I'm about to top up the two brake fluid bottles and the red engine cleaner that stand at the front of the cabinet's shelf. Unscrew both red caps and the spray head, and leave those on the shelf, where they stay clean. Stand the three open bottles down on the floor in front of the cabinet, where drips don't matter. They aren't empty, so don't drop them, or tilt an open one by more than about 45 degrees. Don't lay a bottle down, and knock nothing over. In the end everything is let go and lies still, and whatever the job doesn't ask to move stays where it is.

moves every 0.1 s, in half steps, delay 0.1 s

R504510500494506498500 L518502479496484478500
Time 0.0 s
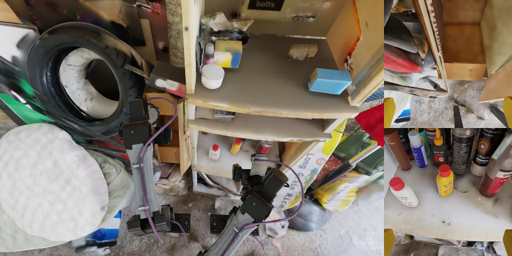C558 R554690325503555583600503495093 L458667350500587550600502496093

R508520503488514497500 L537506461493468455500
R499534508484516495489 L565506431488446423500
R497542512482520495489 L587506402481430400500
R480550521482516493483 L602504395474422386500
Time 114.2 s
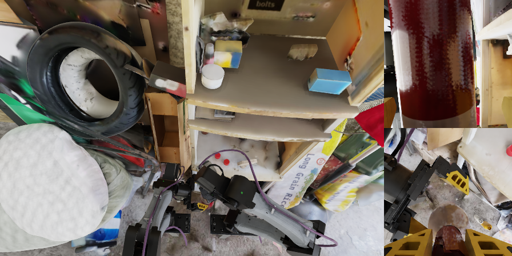C558 R512692305477590537587502549025 L512719304593536494507499600092

R560494498504482496490 L496518502499498508500
R546494499506478500490 L496518502499498508500
R536494503506478502490 L496518502497498508500
R530494504508476503490 L496518502497498508500
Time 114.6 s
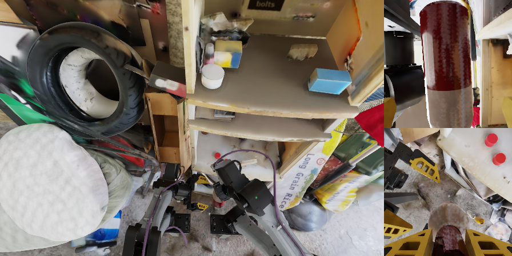C558 R525692306480590539590500544025 L512719304593536494507499600092

R526492506512474503490 L496518500497498508500
R526492506514474503490 L496516500499498508500
R531494508514476503490 L496518500499498508500
R535494513516478501490 L496518500497498510500
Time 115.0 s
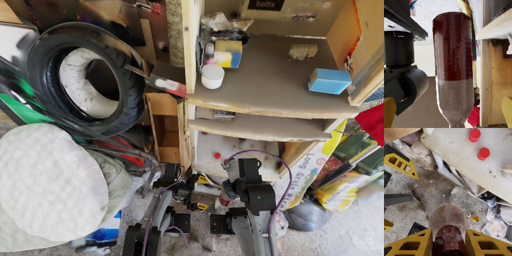C558 R534692308482589542592500539025 L512719304593536494507499600092

R549498518516482497490 L496518500497498510500
R560500524514484495490 L496518500497498510500
R602508529515496491490 L496518500497498508500
R636516536515506485490 L496518500497498508500
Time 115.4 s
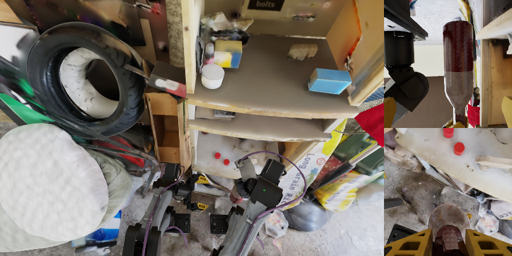C558 R547694310489589545595497530025 L512719304593536494507499600092

R663538524515516481490 L496518500497498508500
R677552517516520475490 L496518500497498508500
R665574498516518475490 L496518500497498508500
R654586483514514473490 L496516500499498508500
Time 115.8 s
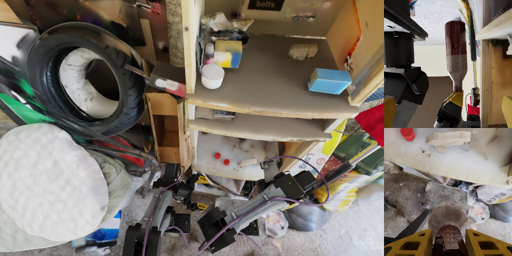C558 R572703309500590544599496510025 L512719304593536494507499600092

R635602470512510475490 L496514500500500506500
R625604461512510473490 L498512498
R612612454510508473490 L498510496
R606616452508506471490 L498508498
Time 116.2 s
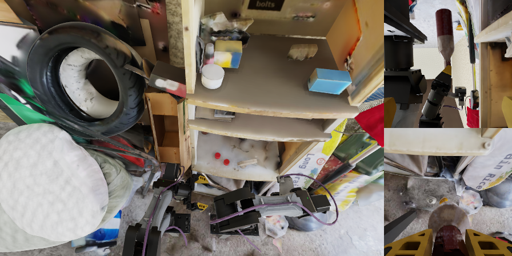C558 R590724300508590543600494494025 L512720305592538495506499600092

R590622446506500468490 L498508496
R576626441504498468490 L498508496
R557630438502494468490 L498506496
R541632435498492468490 L498508496
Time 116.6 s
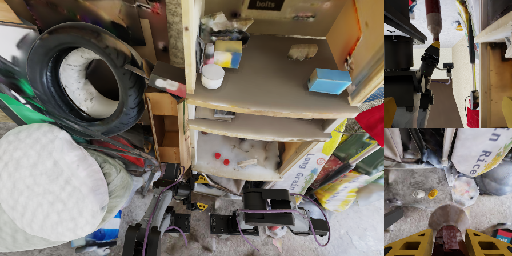C558 R598748288514590540599491485025 L512720305592538495506499600092

R525634436496490470490 L498508496
R515636437496488472490 L498508496
R494634449498486476490 L498506496
R473632460499486480490 L498508496
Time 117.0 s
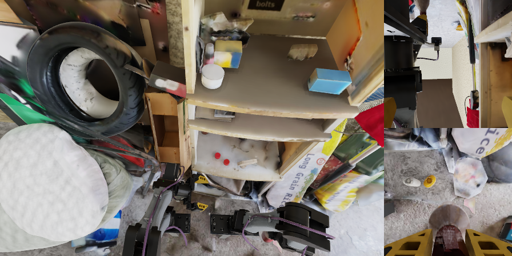C558 R596774277517591539598490482025 L512720305592538495506499600092

R459620483505490488490 L498506498
R452612503510494499490 L498506498
R463598515514496503490 L498506496
R477592518516500503490 L498504498
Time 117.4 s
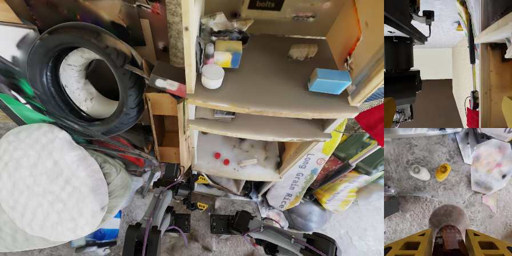C558 R585795273513590541598494481025 L512720305592539494506499600092

R487586519514500501490 L498504498
R486582521514500501490 L498504498
R482574527516498503490 L498504498
R480568529516498505490 L500504498
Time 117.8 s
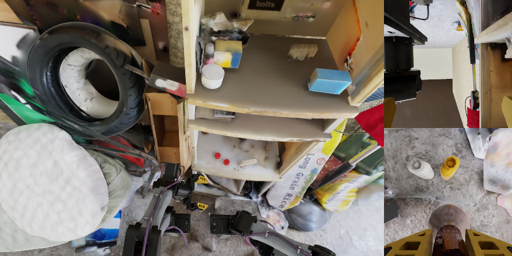C558 R583811273511590542598497479025 L512720305592539494507499600092

R482552529516498505490 L500504498
R482538529516498505490 L500504498
R500500500500500500490 L500500500
R500500500
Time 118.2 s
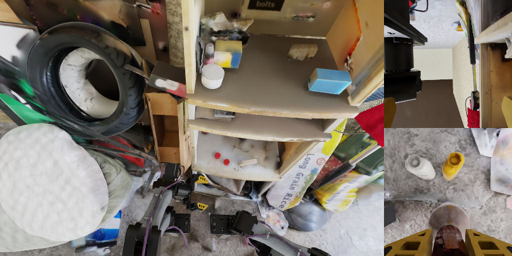C558 R582817274511589543598498479025 L512720305592539494507499600092

R498498502
hold
R500500500500500500537
R500500500500500500537
R500500502500500500530
R494498506
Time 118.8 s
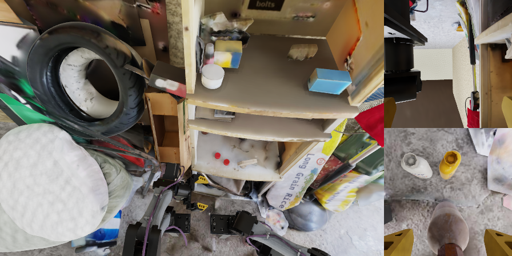C558 R583818273513590542598496479059 L512720305592539494507499600092

R483478507506498506500
R473458510507496511500
R463420511511494515500
R453392517515492521500
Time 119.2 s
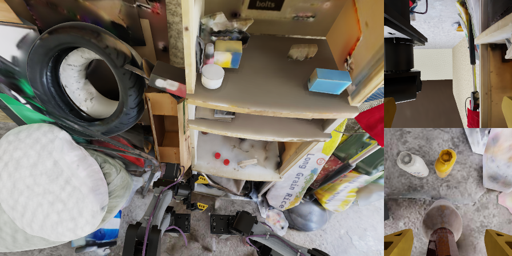C558 R584813271515590541597494478059 L512720305592539494507499600092

R450372524518496527500
R450364530520498532500
R461376533518500529500
R470392532516502527500
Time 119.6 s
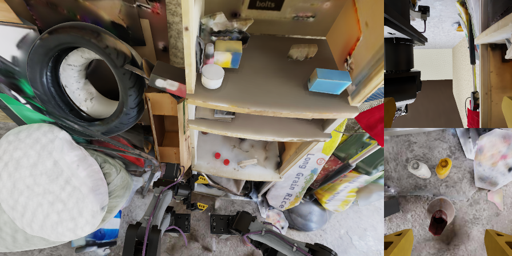C558 R585796269513590542597496477059 L512720305592539494507499600092

R491424519509500515500
R507448509502496504500
R497470512504494504500
R485484519505496508500
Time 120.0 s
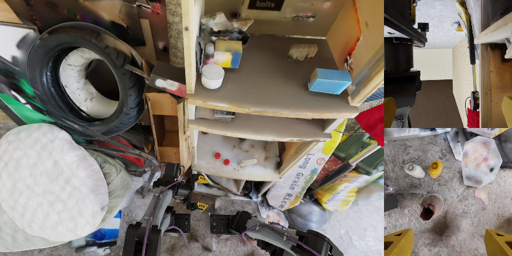C558 R590784267516590540597493477059 L512720305592539494507499600092

R474492524509496513500
R474492524509496513500
R474492524509496513500
R476494524507496513500
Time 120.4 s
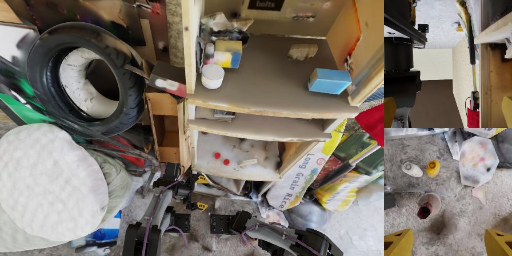C558 R591784267517590540597492477059 L512720305592539494507499600092

R476494522507496513500
R476494522507496511500
R476494520507496511500
R476494520507496511500
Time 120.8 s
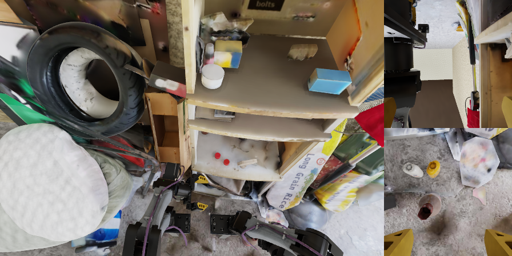C558 R591784267516590540597493477059 L512720305592539494507499600092

R476494520507496511500
R476494520507496511500
R476494520507496511500
R479494519507496511500
R483494517505498508500
R489494511504498506500
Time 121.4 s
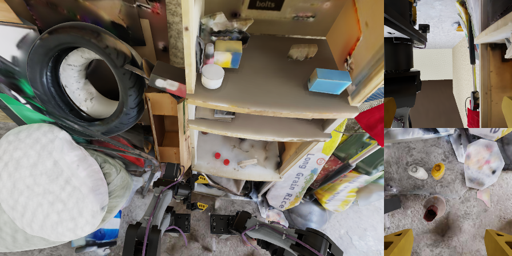C558 R589784268513590542597496477059 L512720305592539494507499600092

R494496506
R496496504
R496498504
R498498502
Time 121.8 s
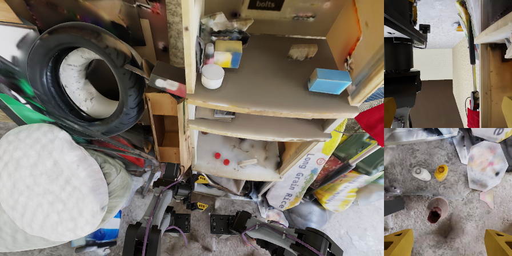C558 R588783269512590543598498478059 L512720305592539494507499600092

hold
R498498502
hold
hold
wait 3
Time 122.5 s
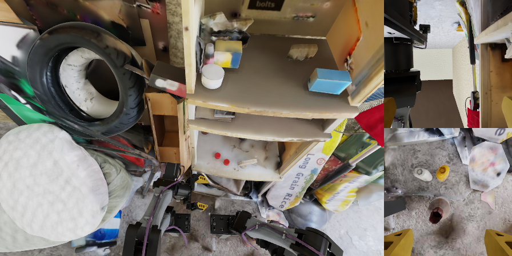C558 R588783270511589543598499478059 L512720305592539494507499600092

hold
hold
hold
hold
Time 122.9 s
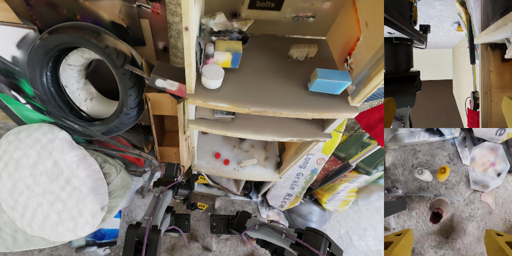C558 R588783270511589543598499478059 L512720305592539494507499600092

hold
hold
hold
hold
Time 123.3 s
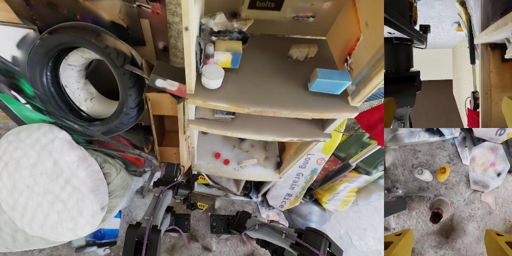C558 R588783270511589543598499478059 L512720305592539494507499600092

hold
hold
hold
hold
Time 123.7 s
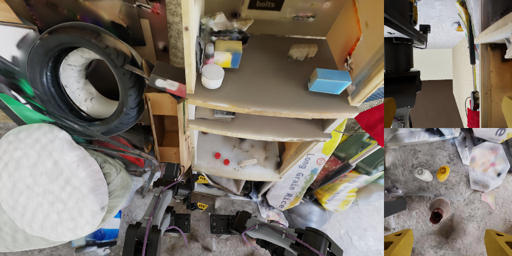C558 R588783270511589543598499478059 L512720305592539494507499600092

done
